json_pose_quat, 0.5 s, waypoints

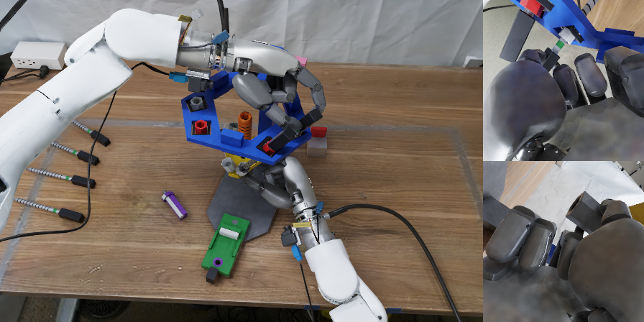R 531 27 161, 27 96 1, -96 27 0, 32, tips -31 -146 235, -29 -188 237, -7 -141 131, 15 -145 126, 32 -144 124. L 468 -67 357, -51 -50 -70, 66 -75 5, 14, tips -45 149 235, -45 171 235, -18 134 146, 1 139 144, 16 150 121. Camera 2 10 853, 61 3 -79, 5 -100 1
{"right": {"position": [0.531, 0.027, 0.161], "rotation": [0.567, -0.426, 0.560, 0.428], "gripper": 0.032, "thumb": [-0.031, -0.146, 0.235], "index": [-0.029, -0.188, 0.237], "middle": [-0.007, -0.141, 0.131], "ring": [0.015, -0.145, 0.126], "little": [0.032, -0.144, 0.124]}, "left": {"position": [0.468, -0.067, 0.357], "rotation": [0.158, 0.866, 0.318, -0.351], "gripper": 0.014, "thumb": [-0.045, 0.149, 0.235], "index": [-0.045, 0.171, 0.235], "middle": [-0.018, 0.134, 0.146], "ring": [0.001, 0.139, 0.144], "little": [0.016, 0.150, 0.121]}}

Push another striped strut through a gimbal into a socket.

{"right": {"gripper": 0.000, "thumb": [-0.031, -0.145, 0.235], "index": [-0.028, -0.188, 0.237]}, "left": {"position": [0.473, -0.063, 0.345], "rotation": [0.159, 0.866, 0.318, -0.351], "gripper": 0.000, "thumb": [-0.046, 0.149, 0.235]}}
